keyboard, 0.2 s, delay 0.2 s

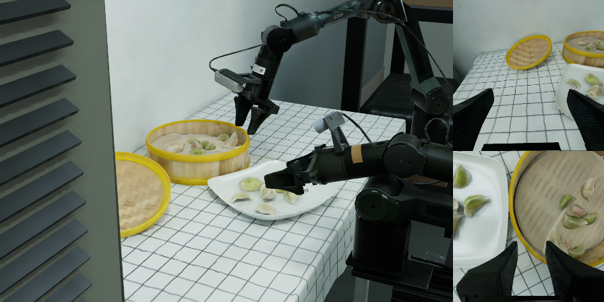R 48 505 1372, -31 95 -8, -63 -14 77, 38. L 103 459 999, -86 33 38, 45 16 88, 99. Camera 619, 0 38 92, 100 0 0

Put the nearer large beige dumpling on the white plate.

R> a8 f1 w12 i1 q2 l1 x1
